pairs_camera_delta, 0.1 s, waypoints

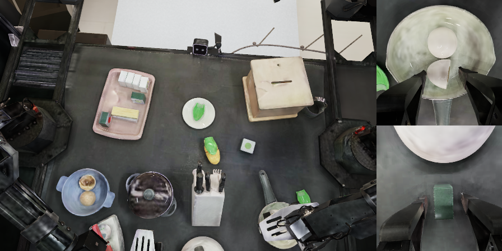R -71 338 655, 37 28 88, -6 96 -28, 43. L 235 243 686, -1 29 96, -95 30 -10, 42. Camera 748, 2 -29 -96

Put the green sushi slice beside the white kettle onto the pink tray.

R: position x=+0 y=-2 z=+3 rotation rx=+0.3 ry=-0.2 rz=-0.1 grip=-1 | L: position x=+0 y=+0 z=+0 rotation rx=+0.2 ry=-0.3 rz=+0.2 grip=+1
